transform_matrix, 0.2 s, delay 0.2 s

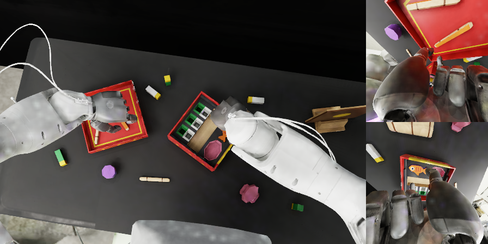R 439 -57 112, -2 -30 -95, -85 -50 17, 53, tips -55 -63 199, -52 -127 199, -26 -77 96, -8 -80 90, 10 -87 79. L 397 255 75, -9 -10 -99, 70 -71 0, 20, tips -45 81 192, -44 109 192, -25 79 99, -6 81 93, 14 87 84. Camera 257 46 1030, 19 3 -98, 18 -98 0
right matrix: 0.527 -0.850 -0.018 0.439 -0.814 -0.499 -0.299 -0.057 0.246 0.172 -0.954 0.112; gripper: 0.053; thumb: -0.055 -0.063 0.199; index: -0.052 -0.127 0.199; middle: -0.026 -0.077 0.096; ring: -0.008 -0.080 0.090; little: 0.010 -0.087 0.079
left matrix: 0.706 0.702 -0.092 0.397 0.696 -0.712 -0.095 0.255 -0.132 0.003 -0.991 0.075; gripper: 0.020; thumb: -0.045 0.081 0.192; index: -0.044 0.109 0.192; middle: -0.025 0.079 0.099; ring: -0.006 0.081 0.093; little: 0.014 0.087 0.084

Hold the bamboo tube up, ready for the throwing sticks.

right matrix: 0.642 -0.757 0.122 0.455 -0.721 -0.650 -0.241 -0.078 0.262 0.067 -0.963 0.105; gripper: 0.055; thumb: -0.055 -0.064 0.199; index: -0.052 -0.126 0.199
left gripper: 0.022; index: -0.044 0.108 0.192
